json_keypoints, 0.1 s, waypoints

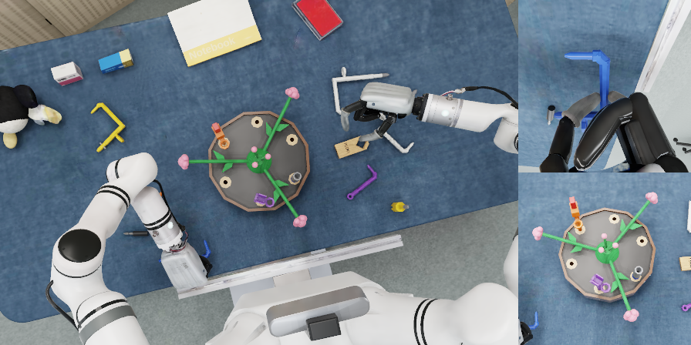R 343 -208 166, -60 72 -36, 74 66 8, 30, tips -21 100 117, -37 127 139, -30 83 79, -44 83 63, -60 81 54. L 144 237 50, 1 31 -95, -99 -12 -5, 9, tips 15 101 114, 41 112 136, 32 81 77, 43 81 61, 56 86 48. Camera 225 42 1008, 10 -2 -99, -24 -97 0
{"right": {"points": [415.0, -293.6, 208.9, 324.2, -224.3, 164.3, 361.6, -190.9, 168.2], "thumb": [-21.4, 100.0, 117.5], "index": [-37.5, 126.6, 138.8], "middle": [-30.5, 82.7, 79.1], "ring": [-44.2, 83.4, 63.2], "little": [-60.2, 81.0, 54.0]}, "left": {"points": [143.7, 199.7, 164.1, 130.3, 235.3, 49.4, 158.7, 238.8, 50.7], "thumb": [14.6, 100.9, 114.1], "index": [41.5, 111.6, 136.1], "middle": [31.6, 80.5, 76.7], "ring": [42.8, 80.7, 61.3], "little": [56.0, 86.0, 48.3]}}

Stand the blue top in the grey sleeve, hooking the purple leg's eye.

{"right": {"points": [416.2, -292.8, 211.6, 328.1, -217.6, 172.4, 363.9, -187.9, 176.7], "thumb": [-21.1, 100.6, 116.6], "index": [-37.4, 125.4, 138.5]}, "left": {"points": [144.2, 210.9, 168.9, 139.1, 245.8, 53.7, 159.0, 246.9, 54.9]}}
